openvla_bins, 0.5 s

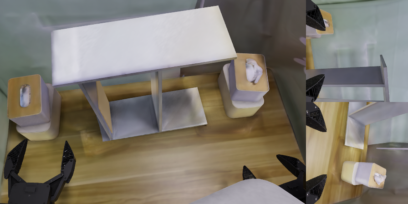R 283 154 701, -22 -42 88, 95 -28 11, 91. L -258 88 643, 1 -86 51, 100 5 6, 91. Camera 886, 0 -42 -91

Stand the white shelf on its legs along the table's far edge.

63 90 150 120 135 143 186 180 108 113 217 119 111 188
